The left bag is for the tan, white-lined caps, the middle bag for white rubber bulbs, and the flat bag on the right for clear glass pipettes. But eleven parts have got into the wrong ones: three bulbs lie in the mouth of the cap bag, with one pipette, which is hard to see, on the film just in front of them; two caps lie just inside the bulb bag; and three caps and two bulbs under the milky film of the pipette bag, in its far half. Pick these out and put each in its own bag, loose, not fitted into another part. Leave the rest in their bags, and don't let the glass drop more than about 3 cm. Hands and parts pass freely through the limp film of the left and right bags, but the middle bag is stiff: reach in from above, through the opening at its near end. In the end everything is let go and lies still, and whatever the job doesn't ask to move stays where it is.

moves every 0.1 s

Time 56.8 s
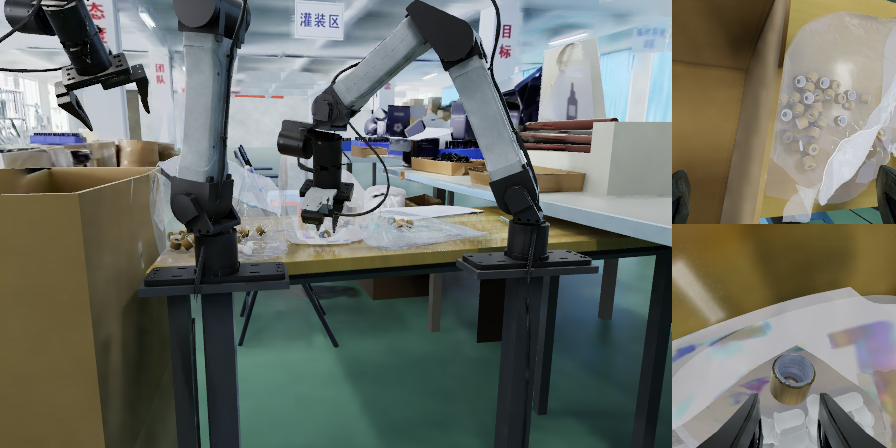C511 R496549492497595530402491516031 L402492460509581558590469529097

R498513504
R498508502
R498504501
R498501500
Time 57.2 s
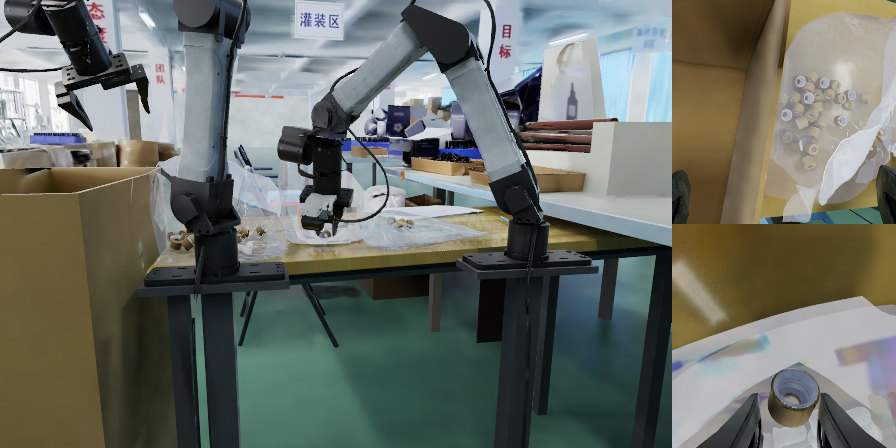C511 R496551492496595530402491516031 L402492460509581558590469529097

hold
hold
hold
R499500500500500500481
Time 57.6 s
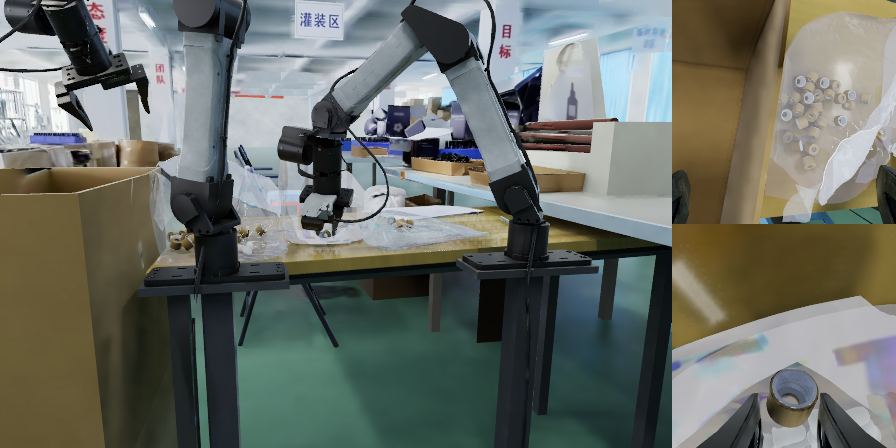C511 R496551492496595530402491516026 L402492460509581558590469529097

R499501500500500500481
R499500500500500500490
R499500500500500500491
R499500500500500500491
R499500500500500500491
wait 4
R504492501500501500505
R508483501
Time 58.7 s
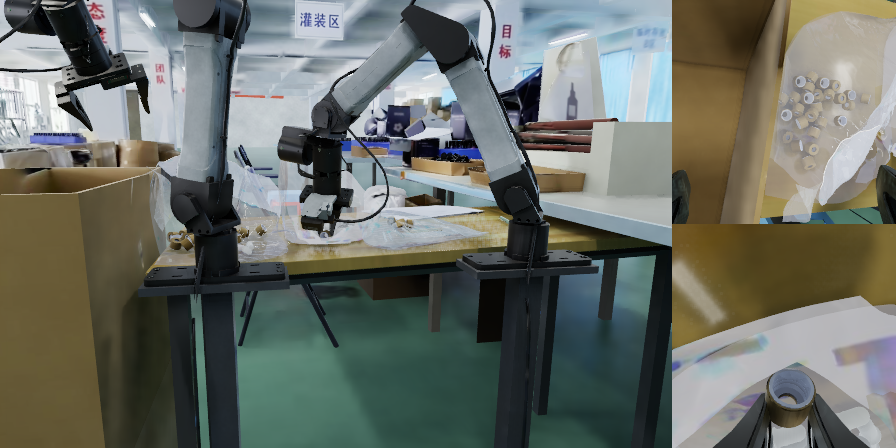C511 R496551492496595530402491516021 L402492460509581558590469529097

R503471499501500502500
R497459498502500504500
R494449494503500505500
R493443492504500505500
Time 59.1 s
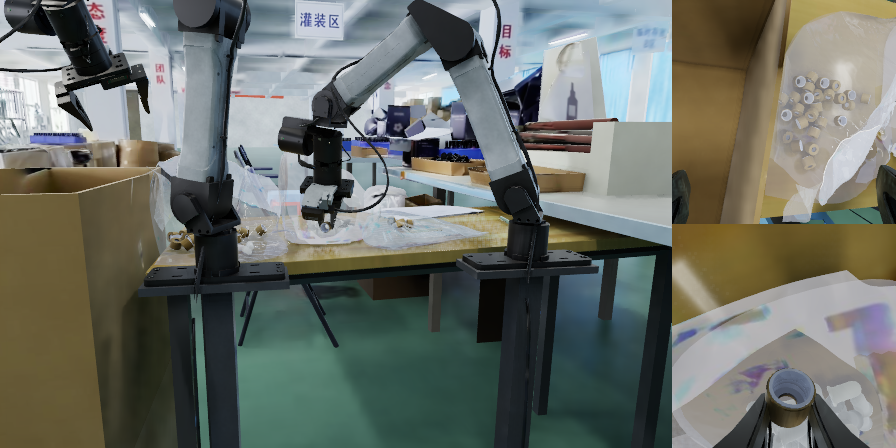C511 R496545492496595530402491516021 L402492460509581558590469529097

R490450483500506506500
R486460474497512508500
R474476468492526512500
R465489465489537516500
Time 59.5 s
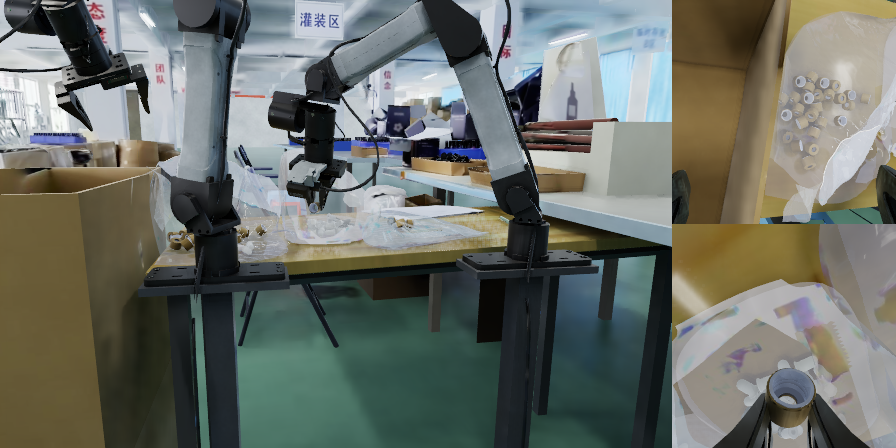C511 R489535486491595529405483528021 L402492460509581558590469529097

R452497467486548519500
R444505471483554520500
R440506479481557520500
R437503486480559521500
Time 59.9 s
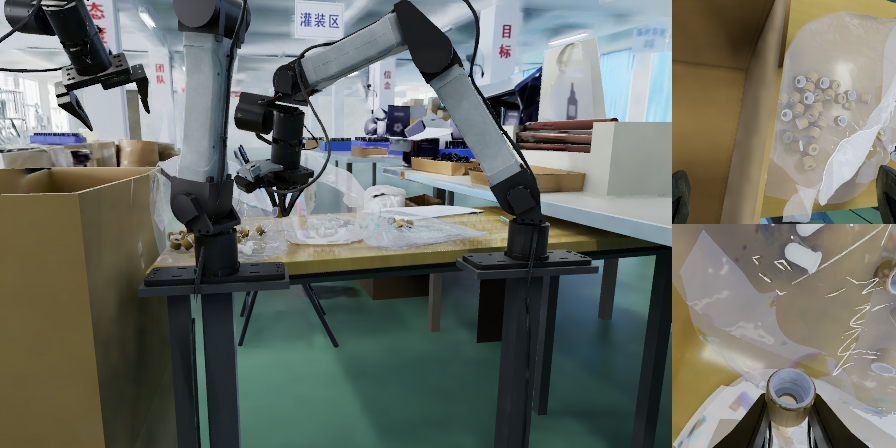C511 R471537480486597521433475570021 L402492460509581558590469529097

R438499490479558519500
R440498491478556518500
R452503492479550514500
R464508491480544511500
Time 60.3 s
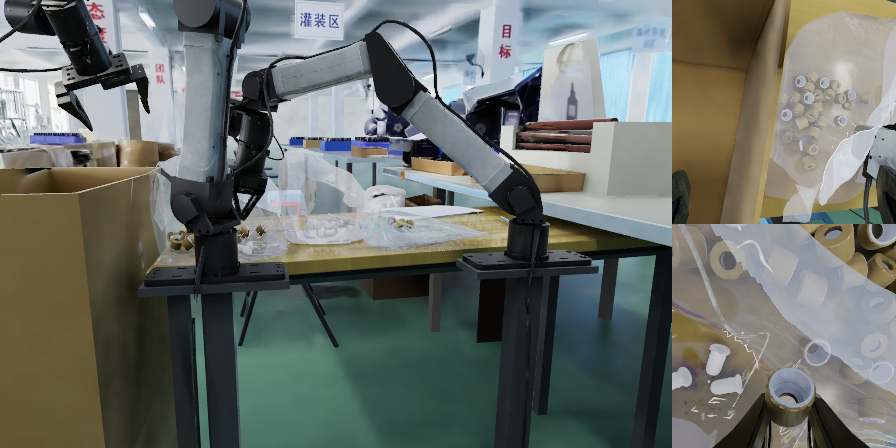C511 R451539481477596514480481596021 L402492460509581558590469529097

R479522490485531506500
R487532490489521503500
R492531491494512502500
R492526493497507503500
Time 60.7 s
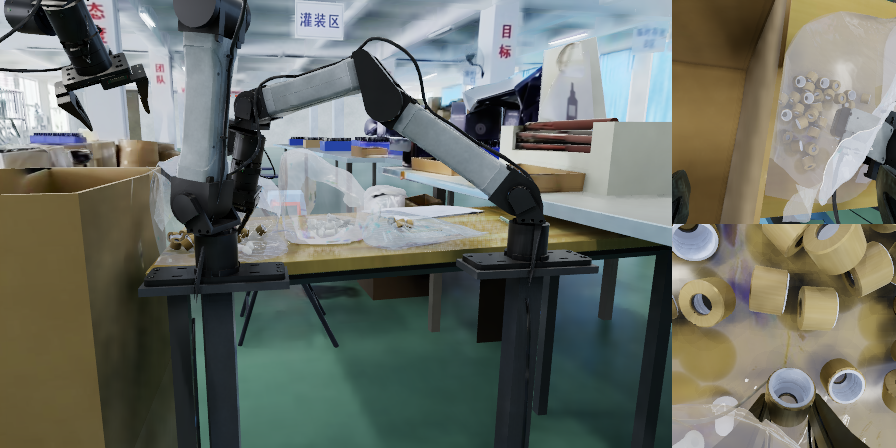C511 R450549480479597509501491600021 L402492460509581558590469529097

R491515495499504504500
R490504498500503505500
R489499498500502505514
R492499497500502503508
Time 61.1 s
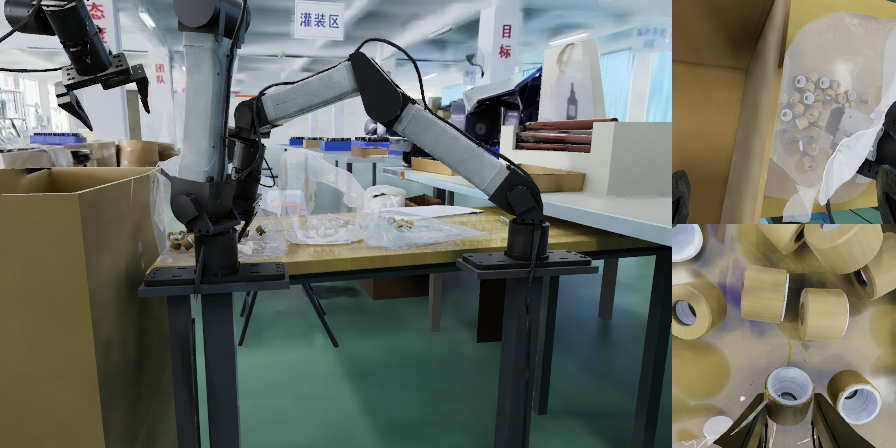C511 R449552480478597509503491600028 L402492460509581558590469529097

R494499496500501503500
R494499496
R494499496
R494498496
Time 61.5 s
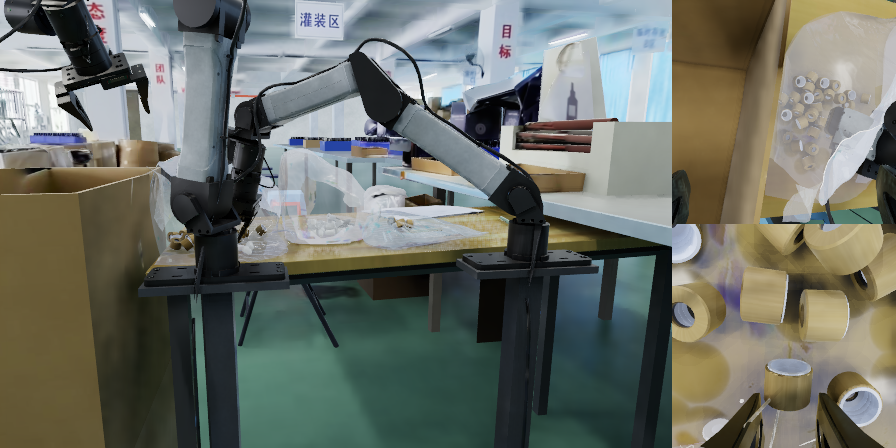C511 R449552480477597510503491600029 L402492460509581558590469529097

R494498496
R494498496
R494498496
R494498496
R494498496
R495498496
R497499496
R498499497
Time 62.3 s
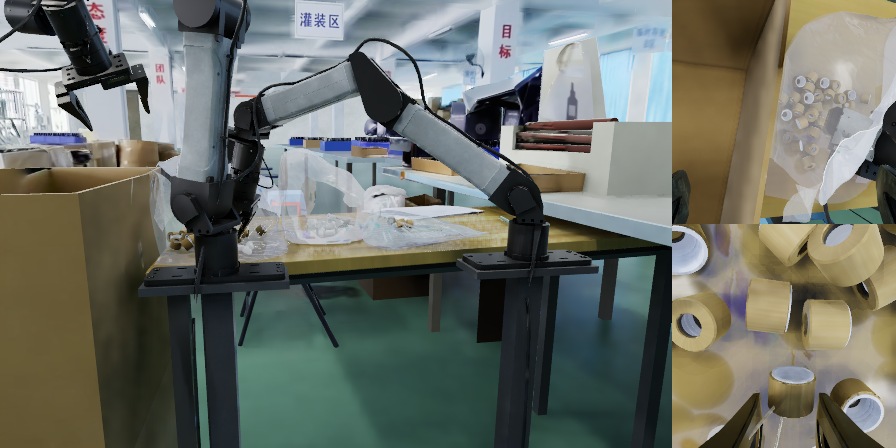C511 R448552479476597510503491600029 L402492460509581558590469529097

R499499498
R498498498
R498498498
R498498498
R498498498
R498498498
R498497498
R498498498
R498498498
R498498498
R499498498
R498498498
R499498499
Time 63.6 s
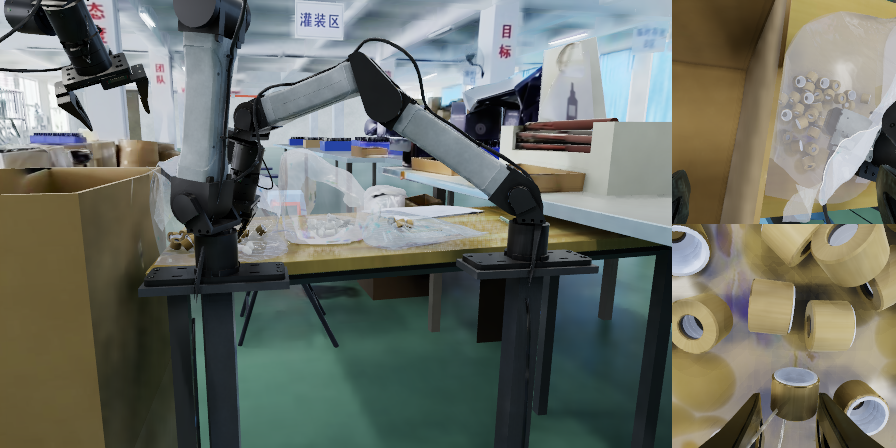C511 R448552479476597510504491600029 L402492460509581558590469529097

R499497499
R499497499
R499497499
R499497500
R499497499
R500479500498509501500
R501460501495517501500
R517435499492529501513
R534421497489537500513
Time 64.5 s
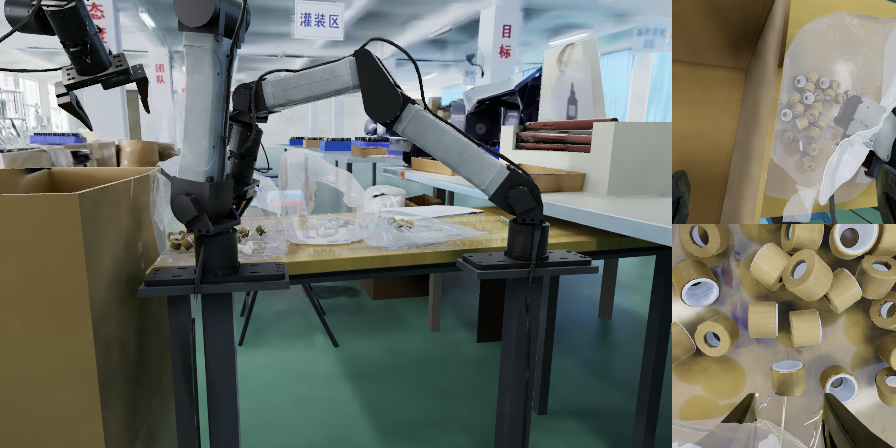C511 R447542479475596510520495598038 L402492460509581558590469529097

R563428497486542496508
R577426502487545497500
R585433511487549498500
R586441523489552499500
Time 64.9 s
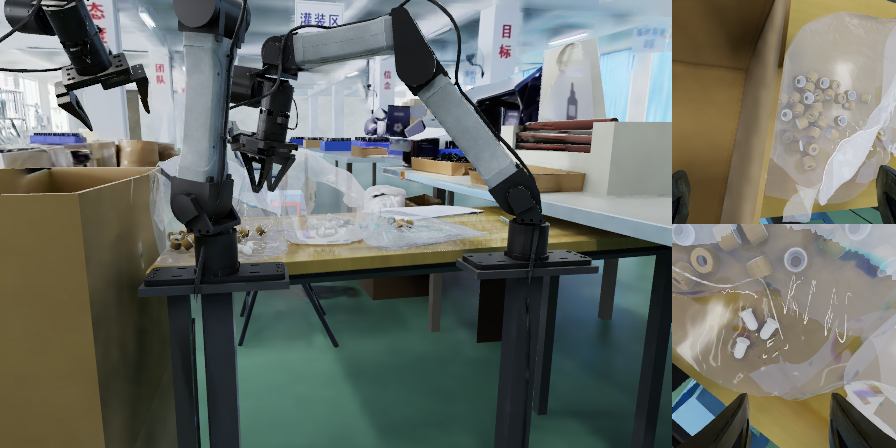C511 R468523479482598506558506581042 L402492460509581558590469529097

R585458532489557499500
R585472534488560497500
R583483537488560497500
R581487539489559497500
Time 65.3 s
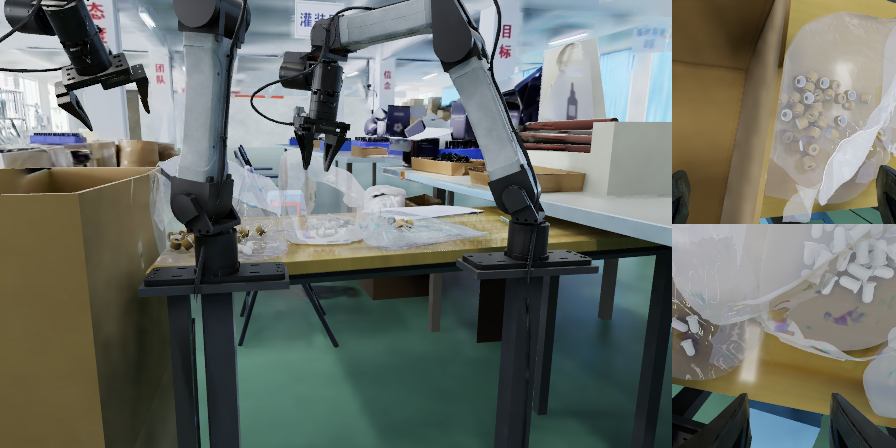C511 R493515491488599503594510533042 L402492460509581558590469529097

R579492542491556497500
R577495543493553497500
R574503548494553496500
R572510551494553494500
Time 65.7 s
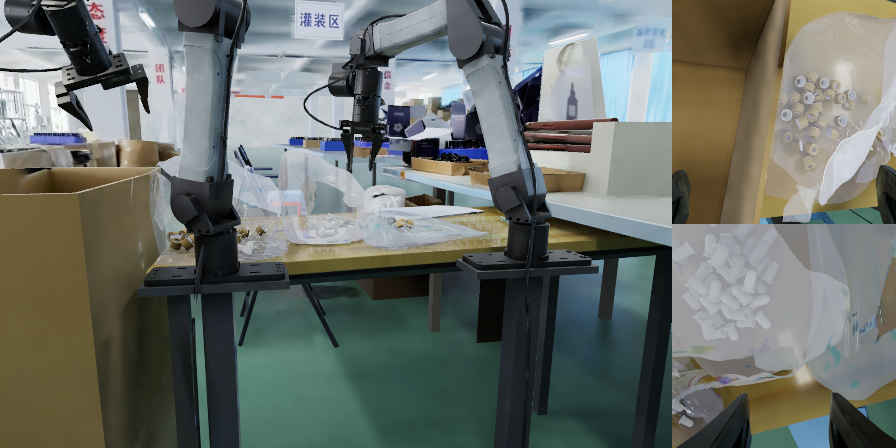C511 R517517508493600501597507476042 L402492460509581558590469529097

R565513558496556495500
R559518562496559495500
R547526566498559494500
R539530566499557494500
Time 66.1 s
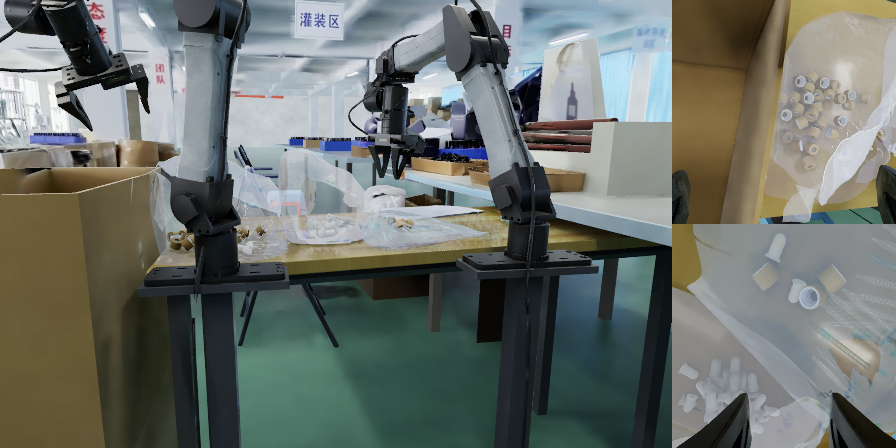C511 R534525528496600498567501426042 L402492460509581558590469529097

R528533553501546495500
R521534541501535495500
R516531520500523495500
R513527509499515495500
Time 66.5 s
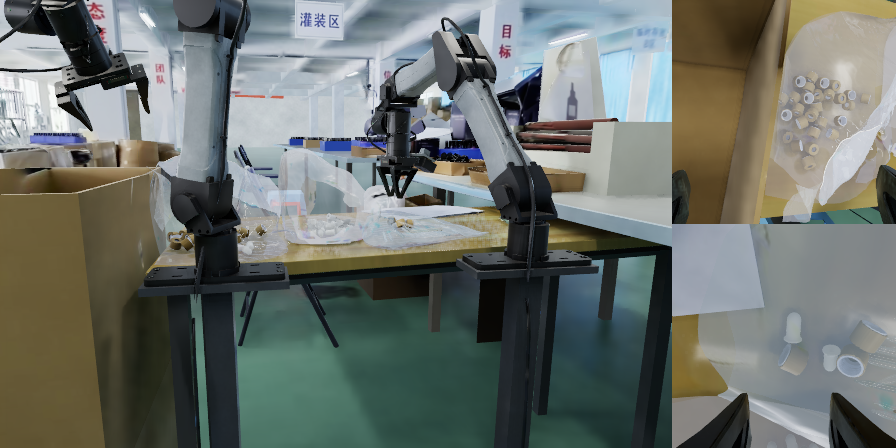C511 R538537539498600497539498408042 L402492460509581558590469529097

R511516503500509496500
R510509500499505496500
R510505500499503496500
R510503501499502496500
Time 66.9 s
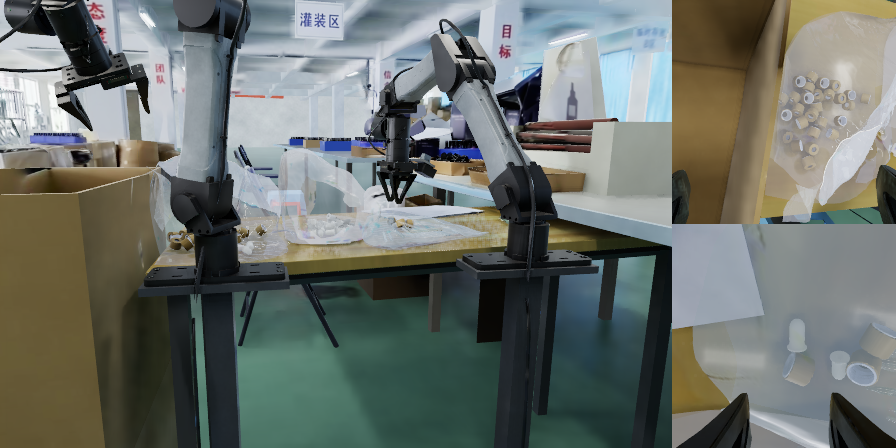C511 R538539540498600498535498406042 L402492460509581558590469529097

R511503500499502496500
R511502500499501496500
R511502500499501496500
R511502499499501496500
R511502500499501496500
R511502499499501496500
R511502499499501496500
R511502499499501496500
R512502499499501496500
R512502498498501496500
R512502498498501496500
